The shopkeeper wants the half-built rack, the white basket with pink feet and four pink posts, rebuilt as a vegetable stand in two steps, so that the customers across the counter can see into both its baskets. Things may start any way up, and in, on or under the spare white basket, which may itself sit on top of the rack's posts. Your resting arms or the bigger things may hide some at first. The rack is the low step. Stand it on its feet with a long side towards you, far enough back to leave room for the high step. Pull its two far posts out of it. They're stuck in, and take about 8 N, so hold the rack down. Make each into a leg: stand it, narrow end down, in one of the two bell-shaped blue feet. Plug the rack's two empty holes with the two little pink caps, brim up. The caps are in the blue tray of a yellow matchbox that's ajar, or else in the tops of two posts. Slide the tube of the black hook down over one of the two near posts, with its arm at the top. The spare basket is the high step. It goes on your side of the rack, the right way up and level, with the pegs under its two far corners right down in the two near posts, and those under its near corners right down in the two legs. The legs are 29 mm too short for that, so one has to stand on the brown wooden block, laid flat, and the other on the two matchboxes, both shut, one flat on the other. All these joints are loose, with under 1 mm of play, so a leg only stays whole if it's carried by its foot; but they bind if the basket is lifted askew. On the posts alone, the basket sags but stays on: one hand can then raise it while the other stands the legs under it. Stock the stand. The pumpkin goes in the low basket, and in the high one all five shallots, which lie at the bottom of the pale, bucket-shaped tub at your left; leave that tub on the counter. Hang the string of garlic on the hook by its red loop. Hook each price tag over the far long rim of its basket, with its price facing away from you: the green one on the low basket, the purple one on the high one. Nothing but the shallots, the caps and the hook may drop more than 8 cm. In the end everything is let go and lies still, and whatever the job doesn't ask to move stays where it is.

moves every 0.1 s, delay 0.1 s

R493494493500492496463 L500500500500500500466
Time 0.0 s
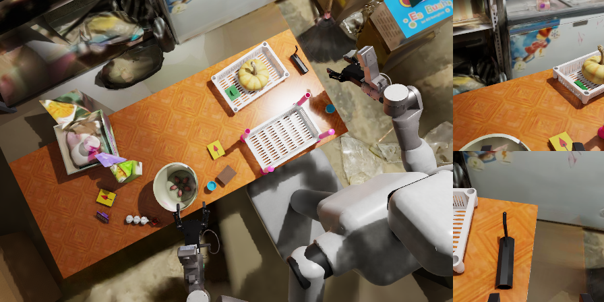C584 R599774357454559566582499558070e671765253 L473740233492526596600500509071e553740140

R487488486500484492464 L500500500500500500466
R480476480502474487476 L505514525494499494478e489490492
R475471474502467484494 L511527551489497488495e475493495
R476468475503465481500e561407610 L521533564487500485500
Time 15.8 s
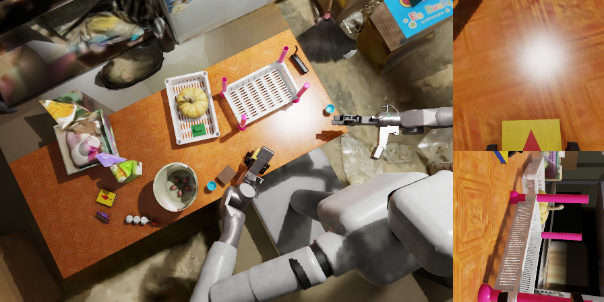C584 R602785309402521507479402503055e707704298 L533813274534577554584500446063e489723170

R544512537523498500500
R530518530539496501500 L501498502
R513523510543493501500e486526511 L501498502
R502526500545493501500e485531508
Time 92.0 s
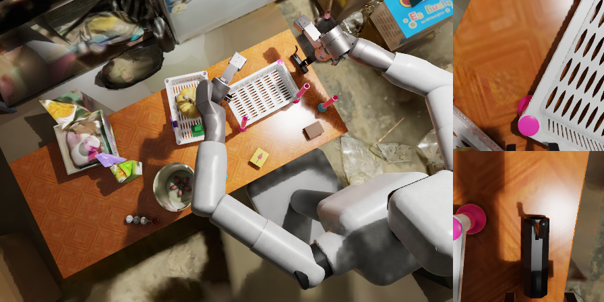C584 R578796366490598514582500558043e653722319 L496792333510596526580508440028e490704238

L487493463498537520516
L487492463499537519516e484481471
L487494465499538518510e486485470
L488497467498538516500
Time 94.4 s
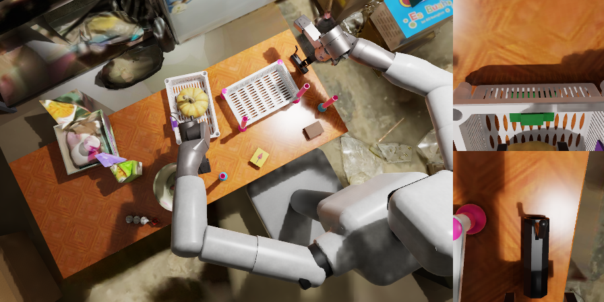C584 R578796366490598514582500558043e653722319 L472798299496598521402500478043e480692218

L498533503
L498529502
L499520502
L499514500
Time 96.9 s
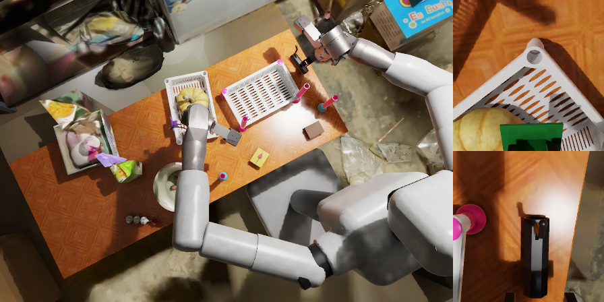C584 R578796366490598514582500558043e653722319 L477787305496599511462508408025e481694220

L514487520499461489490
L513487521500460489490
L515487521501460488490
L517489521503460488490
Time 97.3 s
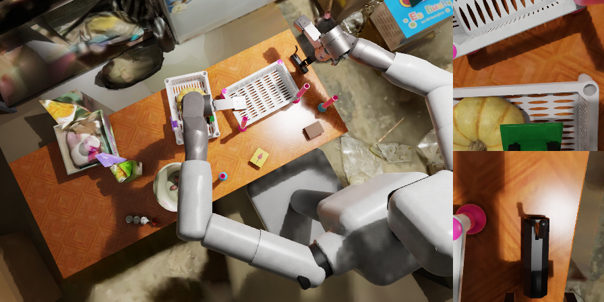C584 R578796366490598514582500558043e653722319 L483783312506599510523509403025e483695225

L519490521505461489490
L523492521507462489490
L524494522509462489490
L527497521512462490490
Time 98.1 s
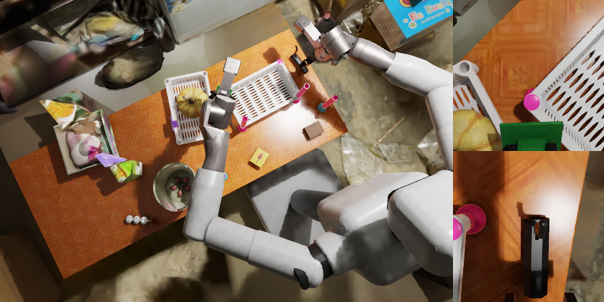C584 R578796366490598514582500558043e653722319 L498779330503589546597509477025e485720220

L521502510511481496490
L530506513518476496490
L537510517526470497490
L546520511530473499490e547551483
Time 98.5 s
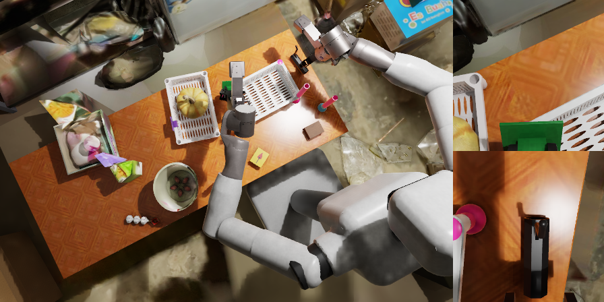C584 R578796366490598514582500558043e653722319 L505779336485575565599508514025e498742217

L547525507532477503490e546540485
L539525502525485505490
L534527499517492504490
L513514499508495503490
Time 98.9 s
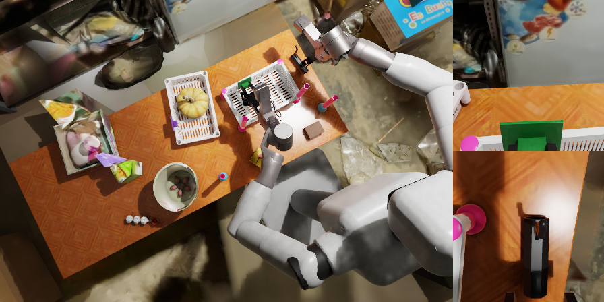C584 R578796366490598514582500558043e653722319 L519786340459541582589500545025e515758213

L507509499
hold
L500498501
L499498501
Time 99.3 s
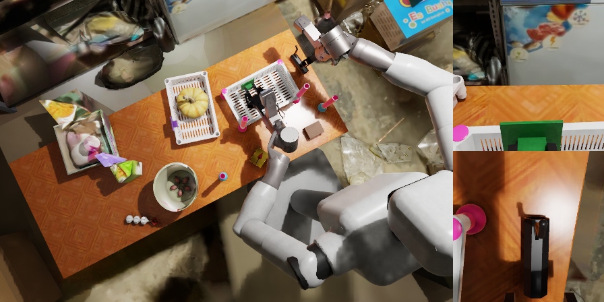C584 R578796366490598514582500558043e653722319 L522789339456538582588500547025e519760214

L500498501
L500498501
L500498501
L500498502
L500498502
L499498501
L499498501
L499498501
L491500515
L483501529499501499490
L481503529
L483506524
L493510510
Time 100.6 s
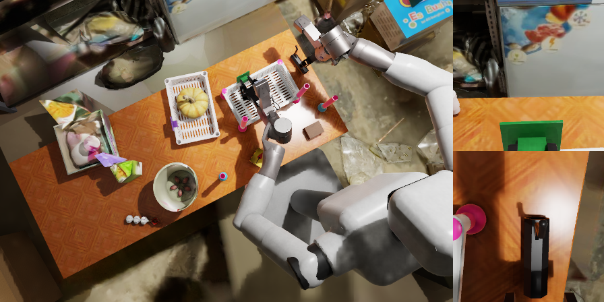C584 R578796366490598514582500558043e653722319 L517791348458539582589500546025e519758219

L499508499
L502508497
L502508498e506504497
L501507499e507504498
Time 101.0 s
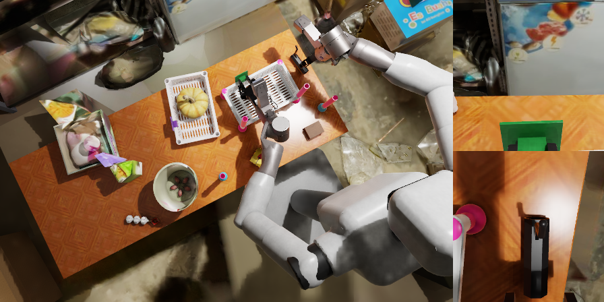C584 R578796366490598514582500558043e653722319 L516794349457538582589500546025e520759220

L500508499
L499505500500499500514
L499501501500499500511
L500499501500500500509
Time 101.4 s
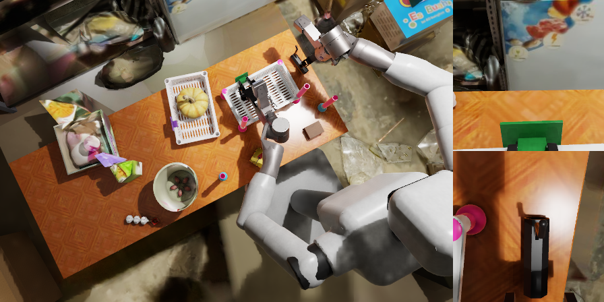C584 R578796366490598514582500558043e653722319 L516797348457539582588500547030e522759219

hold
hold
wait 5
L501490499
L501480497
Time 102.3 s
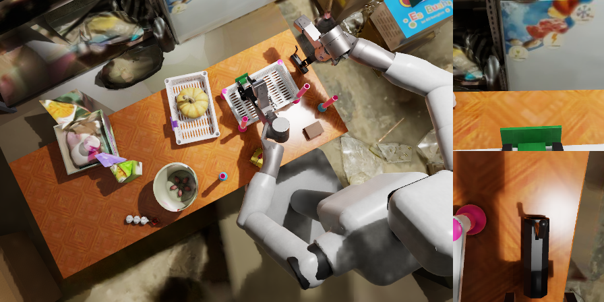C584 R578796366490598514582500558043e653722319 L516796348457539581588500547035e522759220

L489469490498492497500
L477464483496484495500
L466463479495478494500
L458468475494475493500e527505514
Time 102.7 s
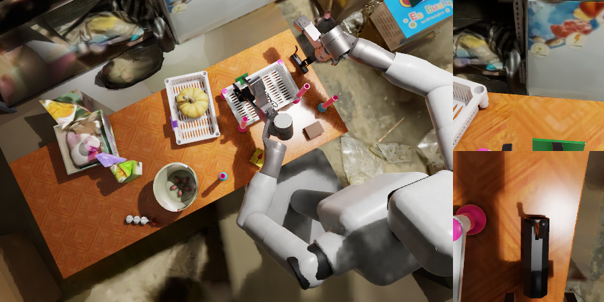C584 R578796366490598514582500558043e653722319 L509785342446545571580500560035e522760220

L452475473495477493510e526506510
L450486469496479492510
L447496468497486495506
L447499470498492498500
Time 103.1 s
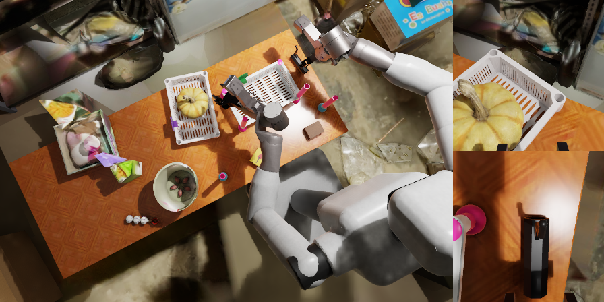C584 R578796366490598514582500558043e653722319 L490777331433555549558499581044e529761223

L456504473498496499500e501506483
L468506480e507507485
L486508489
L494503495
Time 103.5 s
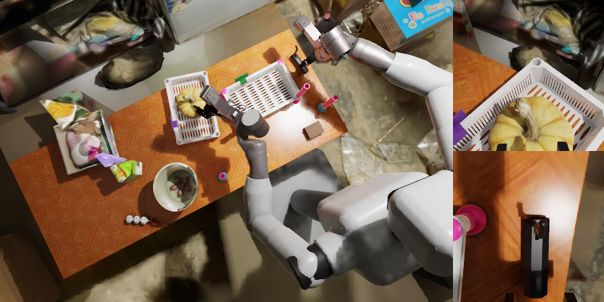C584 R578796366490598514582500558043e653722319 L474778322431557545554500584044e527762218

hold
hold
L496506504500497500500
L491512509500494500500
L487519515500493500500
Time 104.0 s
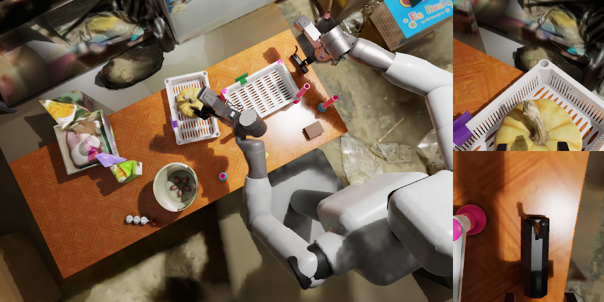C584 R578796366490598514582500558043e653722319 L472779322430557542551500586044e528762220

L484522518500493500500
L483521515499496500500e502493519
L483517511e499494512
L487513506
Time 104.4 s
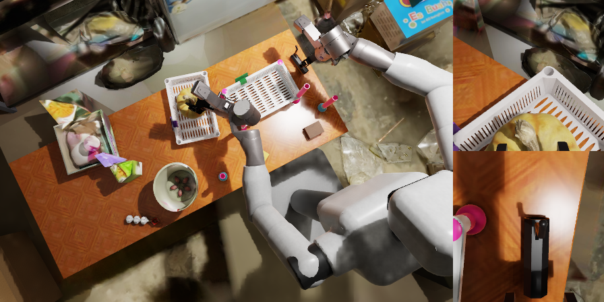C584 R578796366490598514582500558043e653722319 L465787328427557537545500589044e528759227

L490509503
L495504502500500500460
L498502500500500500460
L499500500500500500469
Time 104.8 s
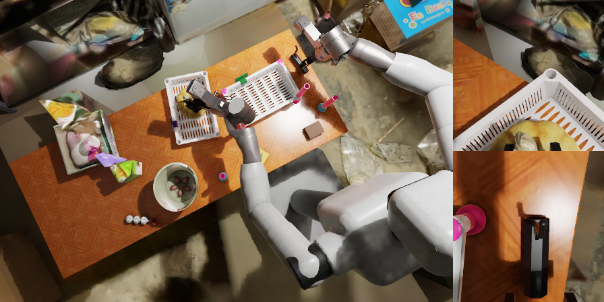C584 R578796366490598514582500558043e653722319 L462790330427557537545499589025e527758229

L499501499500500500481
L500501499500500500481
L500501499499500500481
hold
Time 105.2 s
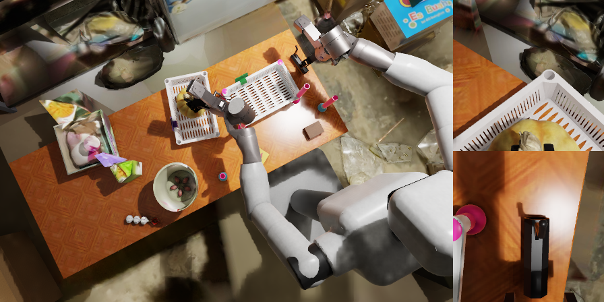C584 R578796366490598514582500558043e653722319 L462790330427557538545499589020e527758229

hold
L499501498
L499501498
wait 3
L499485499
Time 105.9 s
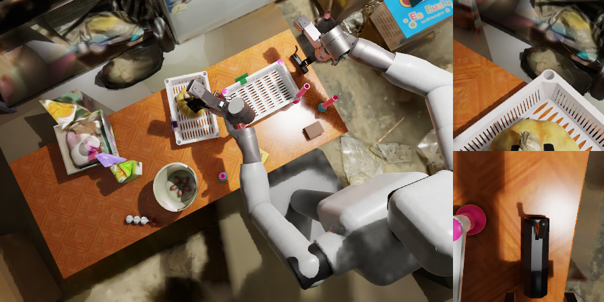C584 R578796366490598514582500558043e653722319 L462790330427557537545499589019e527758229

L500469499
L505455504502502501490
L511450508504505501490
L528454510503511501490
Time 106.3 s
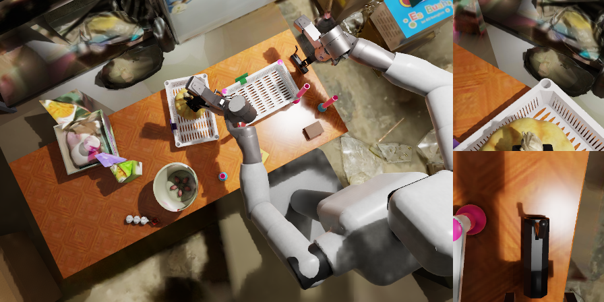C584 R578796366490598514582500558043e653722319 L463780329428559537547502588018e527758229

L542457511502515501490e513507496
L552467512502518500490e517508494
L556474513503518499490
L558482512502518500490
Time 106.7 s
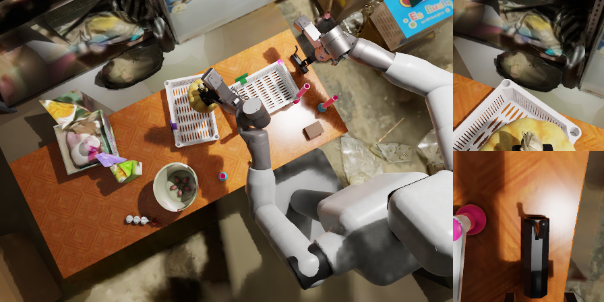C584 R578796366490598514582500558043e653722319 L480766332438558552565501576018e530760227

L561487513502518500490
L562492512502518500490
L562495512502518500490
L562499512501518500490
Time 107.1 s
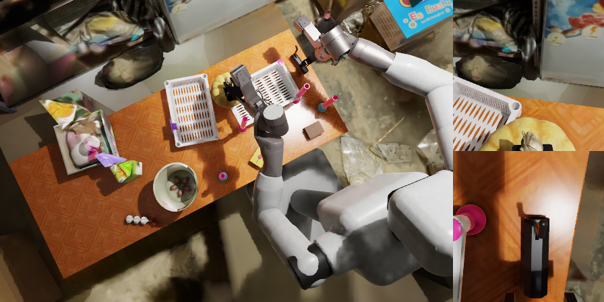C584 R578796366490598514582500558043e653722319 L504763337453558567582501557018e533762224

L560502511501518500490
L559509511501518500490e484498494
L557515510501518500490e479496495
L545523509501515501490
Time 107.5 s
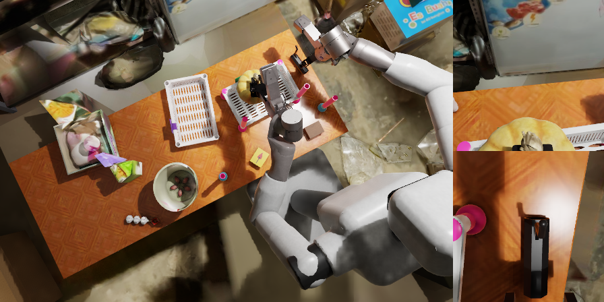C584 R578796366490598514582500558043e653722319 L528767341472558576594500535018e531762221

L535531507501512500490
L518534504501506500490
L506532501
L501524501
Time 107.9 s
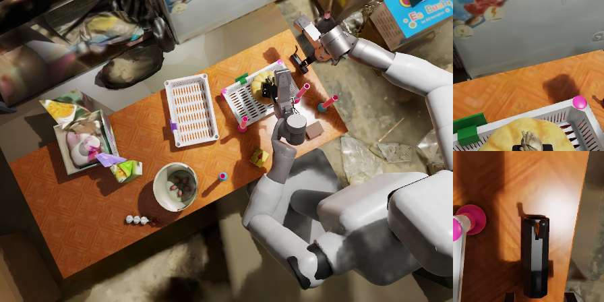C584 R578796366490598514582500558043e653722319 L539780343482557580598499522018e526762218

L502517501
L502506502501500500514
L502501501500501500507
L503500500500501500505
